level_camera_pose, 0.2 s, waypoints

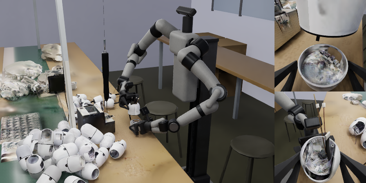R -22 726 1729, 44 32 -84, -88 -1 -47, 67. L -5 828 1699, -68 27 68, 71 1 71, 89. Camera 857, 0 34 94, 100 0 0
R495681682544532416412499453067 L499707675432527568571501571089

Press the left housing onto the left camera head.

R496682680545533417412500453057 L499707675432526568571501571090
